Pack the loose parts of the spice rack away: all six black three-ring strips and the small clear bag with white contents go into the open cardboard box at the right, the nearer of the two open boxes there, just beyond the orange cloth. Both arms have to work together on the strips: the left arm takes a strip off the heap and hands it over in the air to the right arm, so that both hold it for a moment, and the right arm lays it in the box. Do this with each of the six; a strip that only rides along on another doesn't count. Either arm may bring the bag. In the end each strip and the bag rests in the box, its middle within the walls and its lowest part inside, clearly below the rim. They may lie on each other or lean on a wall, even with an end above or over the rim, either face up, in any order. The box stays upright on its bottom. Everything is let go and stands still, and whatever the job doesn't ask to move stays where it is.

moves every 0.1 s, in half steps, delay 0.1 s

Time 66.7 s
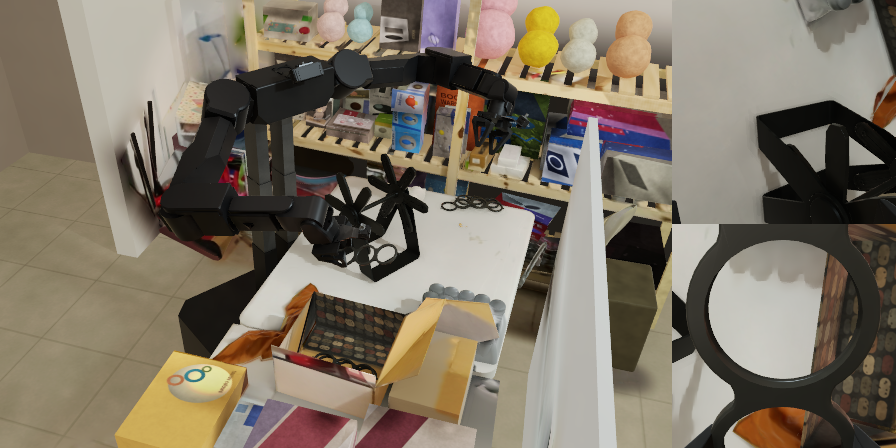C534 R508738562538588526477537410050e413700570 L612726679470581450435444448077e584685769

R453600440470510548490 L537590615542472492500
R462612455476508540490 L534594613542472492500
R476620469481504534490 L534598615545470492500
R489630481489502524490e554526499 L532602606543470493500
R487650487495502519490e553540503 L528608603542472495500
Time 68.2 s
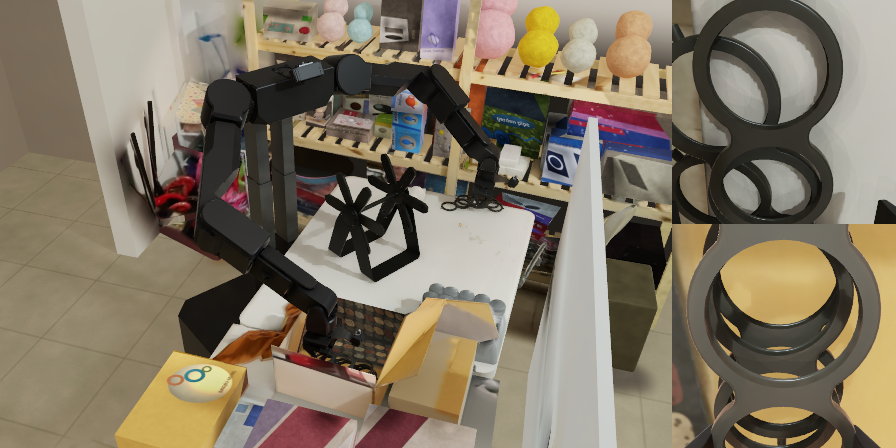C534 R495803546501600501462501408054e433713572 L627802731496599512471511405077e586702763

R503510505499500502520 L501516506
R503510505 L502508504
R505510507 L502504501
R505510507
R505508507
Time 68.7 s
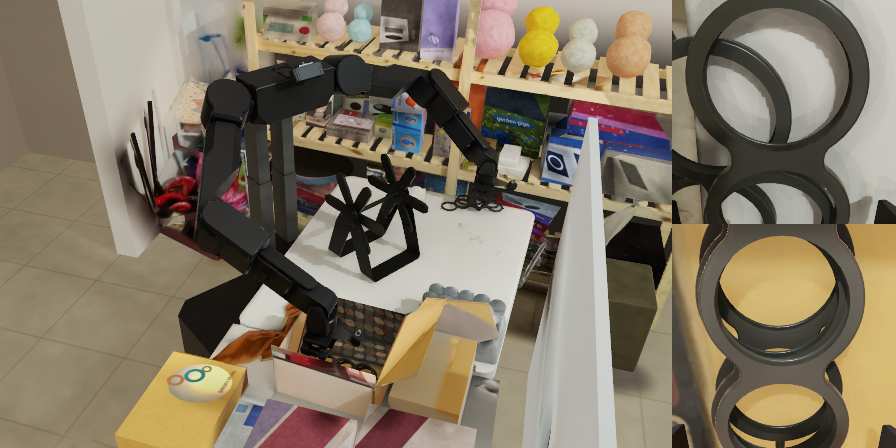C534 R495803547501600500462501407077e433713572 L627805732496599512472511405077e585705762

R502504501
hold
hold
hold
hold
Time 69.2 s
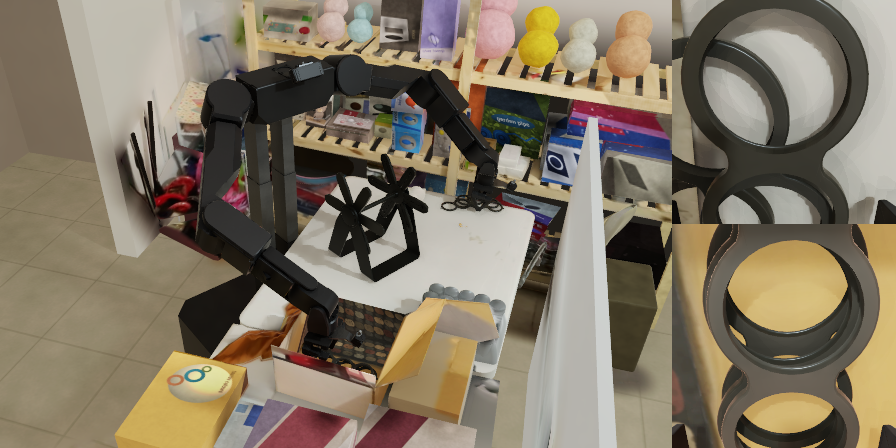C534 R495804547501600500462501407077e434714573 L627806732496599512472510404077e585706762

hold
L500500500500500500463
L502500501500500500463
L500500500500500500477
L500498500500500500491
L500498500500500500491
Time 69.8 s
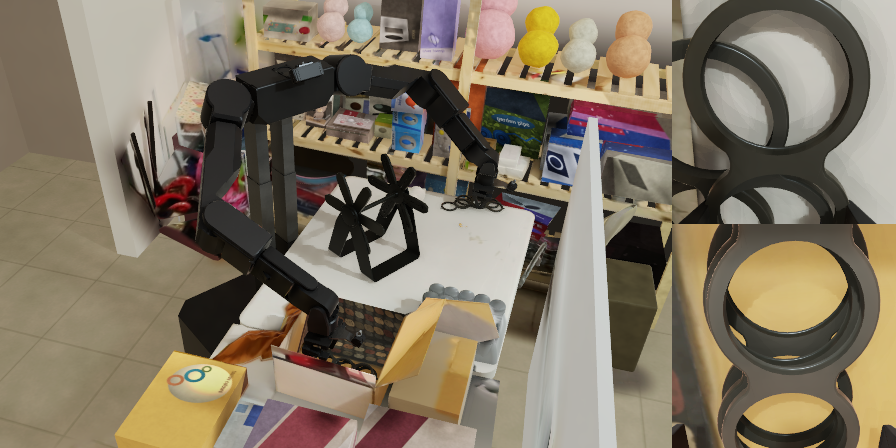C534 R495804547501600500463501407077e433714572 L627806732496599512472510404050e585705762

L500498500500500500491
R500480500 L500488500
R500460500 L500476500
R503410500 L502448497
R499372494 L506422499
R508340481496500492500 L512412501
R513340487497498490500 L508422496
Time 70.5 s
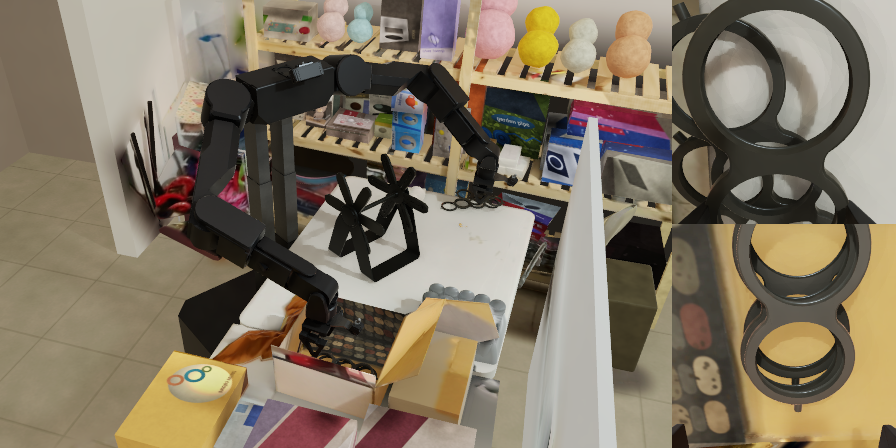C534 R493791549496600501462500408077e429708571 L627798732495599513472511404050e585701764

R511382499499496492500 L505450491
R504418498499498494500 L503470490
R498456499 L502482497
R499472494 L503484500
R498478493 L506484502
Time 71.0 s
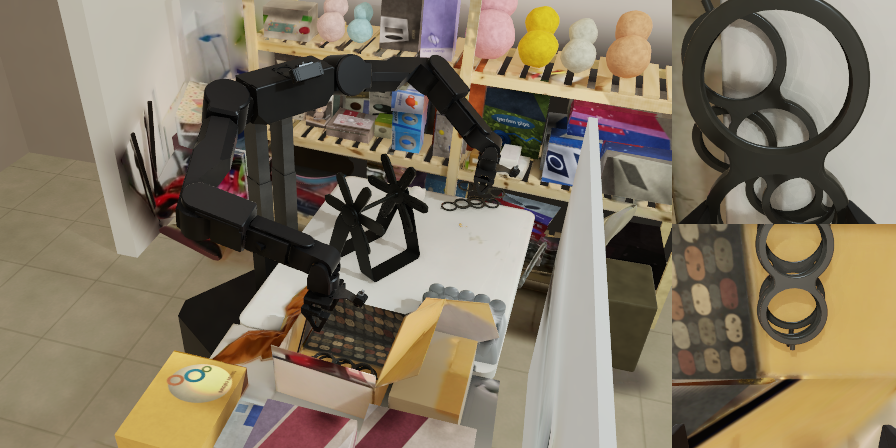C534 R495773548498600501464500407077e424699569 L627791731495599512472510405050e585695766

R498478493 L506486502
R498478493 L506486502
R498482493 L506486502
R498490496 L504488501
R499496502 L501494498
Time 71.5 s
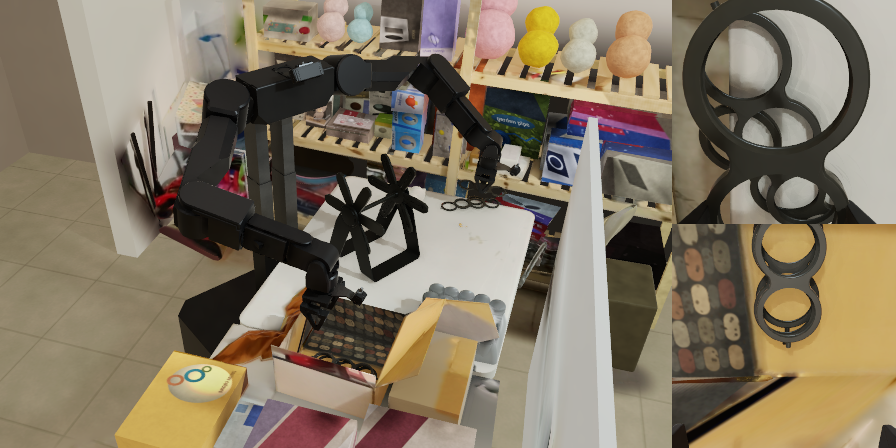C534 R495770547499600501463500407077e423698569 L627790731496599512472510405050e585694766

hold
hold
hold
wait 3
R502490501 L498488499
R502480501 L498476496497502500490
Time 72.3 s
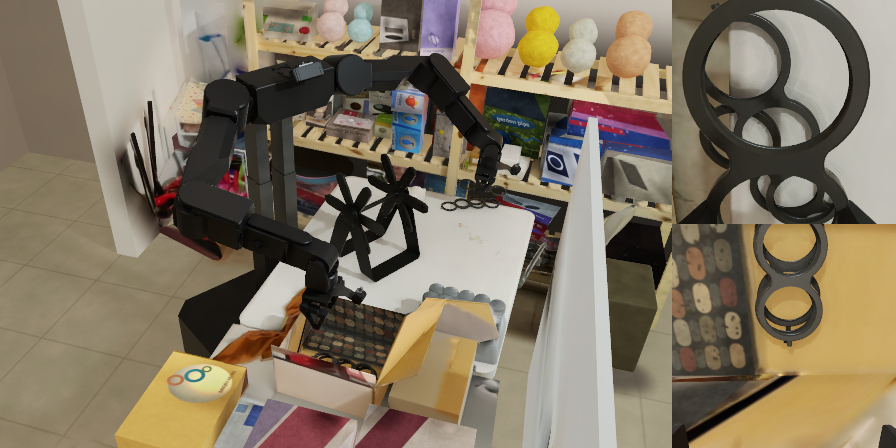C534 R495770548499600501463501407077e423697568 L627789731496599512472510405050e585693767

R509460505502500494500 L500446487490508503490
R512446507504500488500e488460496 L500424480486510502490
R517432514508498481500e480454497 L499398466480514500490
R515424514509494479500 L488384450475520503490
R520432526517494472505 L483380434468526503490
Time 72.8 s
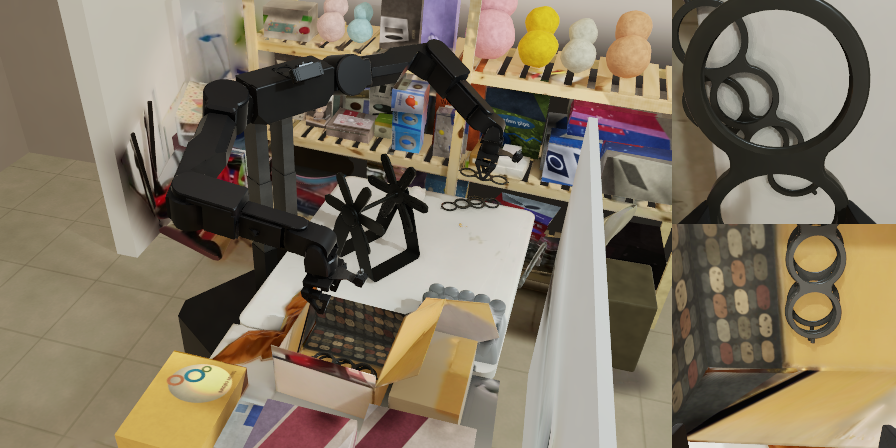C534 R498757550510599507463510408077e420691568 L625772725492600500465497407050e583682770

R531434529517496468505 L481384424464528504490
R535436530517496465506 L476392417465528506490
R537442537519496466500e482490504 L476398407464526504490
R536450538519496466500e486496502 L471406401461526505490
R536454538517494468500 L467410396461526505490
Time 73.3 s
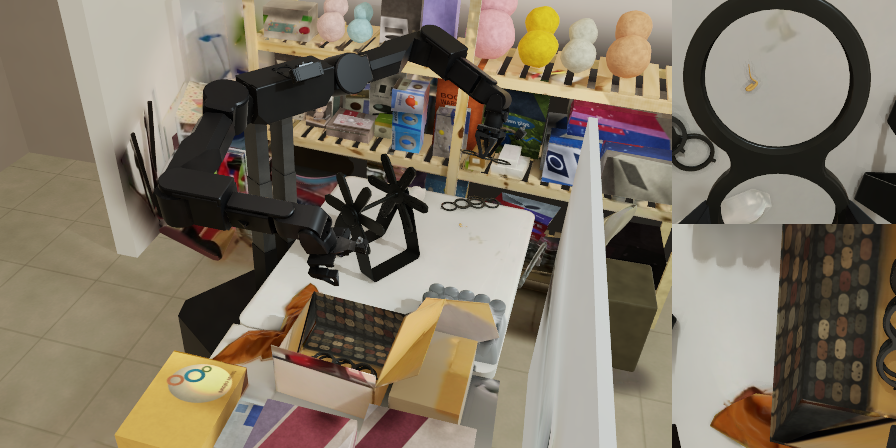C534 R507740559539588526474537411083e413689569 L619744704482594471445466424050e580673774

R541456542520496468500 L462418386461528508490
R542460543520496468500 L455424376457530510490
R542476553522494469500 L453430375458530508490
R545478556522494469500 L454428380458528508490
R553474559523492467500 L452428376458528508490
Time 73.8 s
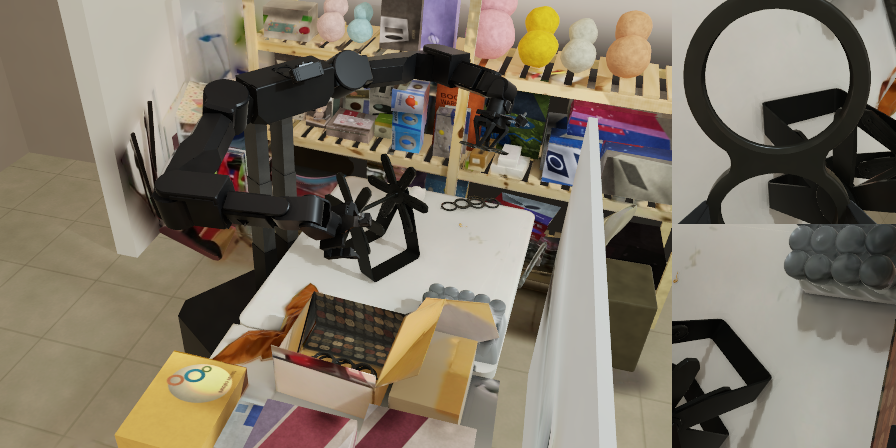C534 R516726567562569539490556417083e411691569 L610725680468580450434443451050e583684771

R559474564523492467500 L451434378460528509490
R561478568523492467500e536570506 L451438375458528508490
R558480568523490467500e538580510 L449442377459528511490
R561478568523492464500 L449446377460526512490
R561478565524492466500 L448448375460526512490
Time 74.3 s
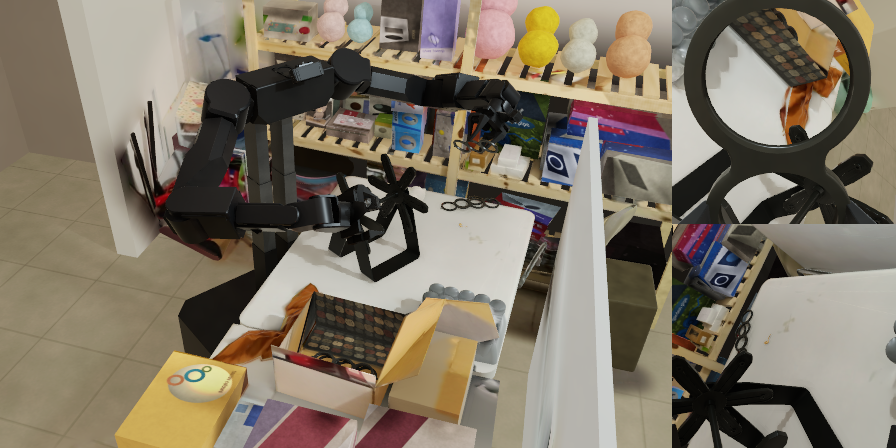C534 R529716579577538551513569429083e415703570 L597707650448556436431428493050e591702751

R558478563524492466500 L441456378463526512490
R563486559523494467500e564588525 L439460376465526513490
R566490559523494470500e573594534 L432472379470522509490
R570488557527496468500 L428482380474518510490
R571490555521496476500 L431496400484516508490
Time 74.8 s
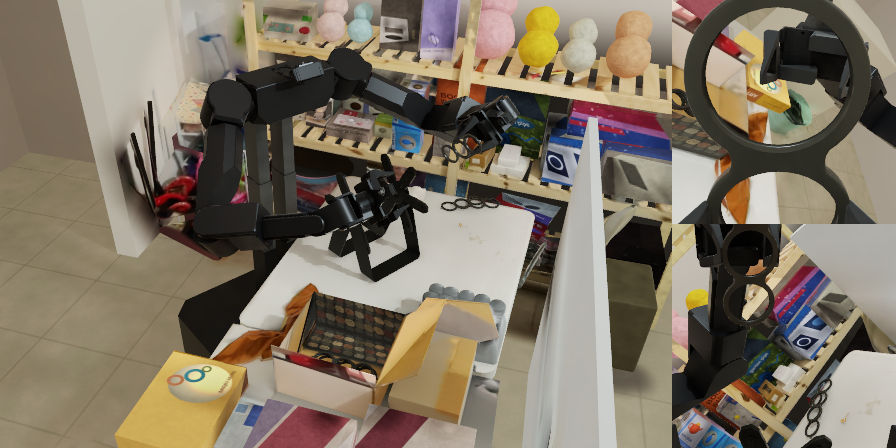C534 R544706595580497560544572446083e430720575 L579693618428527436441428536050e593714718

R573494552516498482500 L438502411491510505490e485504415
R571496553513498487500e580546537 L457504436496504502490e492496445
R566500552509498492500e574542538 L469510455
R555502540508500496500 L484510475
R545506530 L490510484
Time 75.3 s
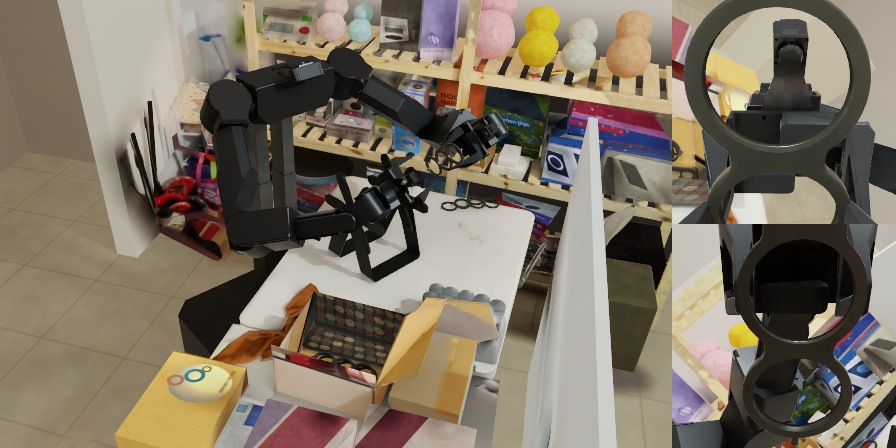C534 R557701607576479561556569453083e446729581 L568692603424520439445430546050e591716702

R530510516 L496506489
R523512516 L496506489
R519512512 L495506491
R514514511 L495508491e501494496
R513514510 L496506492e501494498
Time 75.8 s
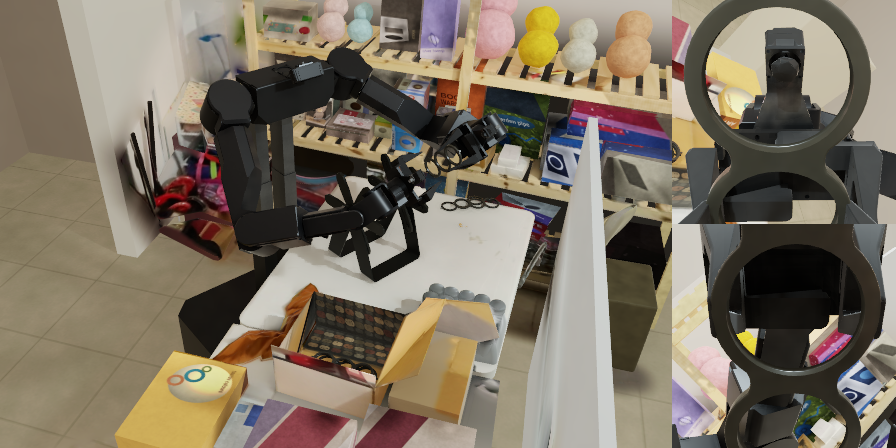C534 R562700610577478560556569454083e451730583 L567692602423521439445430546050e591716701

R513514510
R513512510 L503496500
R513514510
R508510509
R505506504
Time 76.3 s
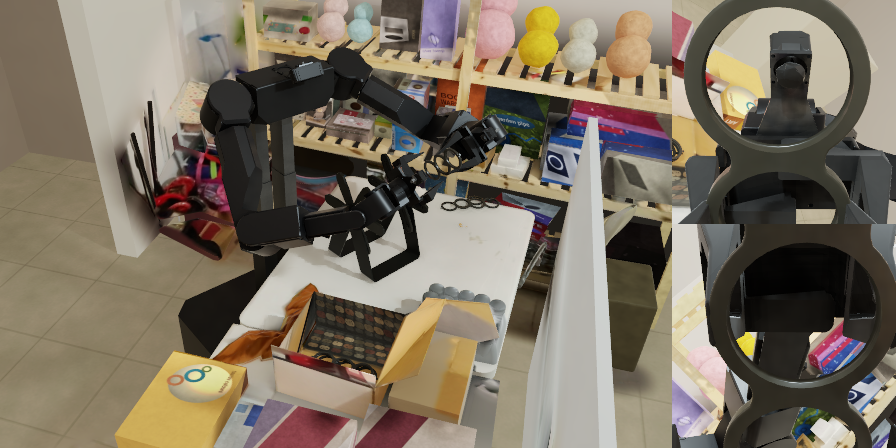C534 R563701611577478560555570454083e452730584 L567694600424521439445430545050e591715701

hold
hold
hold
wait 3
R500500500500500500460
R500500500500500500460
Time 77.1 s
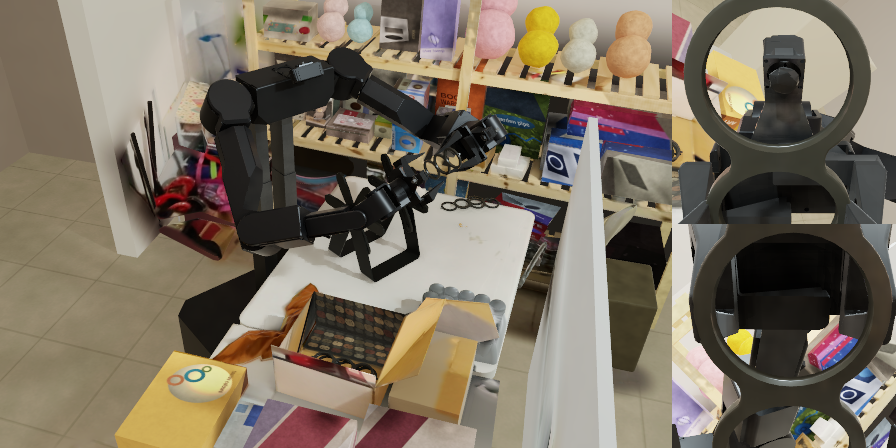C534 R564702611577478560555570455076e452731584 L566693600423521439445430545050e591715701

R500500500500500500471
R499498502500498500490
R499498502500498500491
R500498500500500500491
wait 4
L499500502499500502514
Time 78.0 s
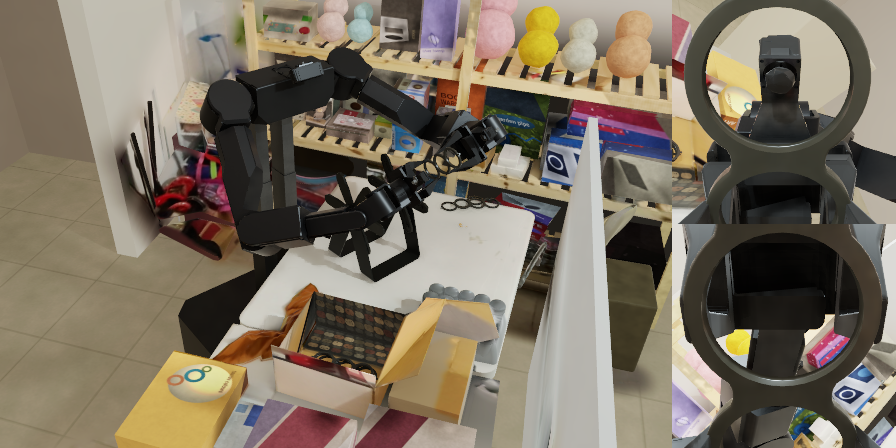C534 R564702611577479560555570454050e452731584 L566693601423521439445430545050e591715701

L499500502499500502505
hold
hold
hold
hold
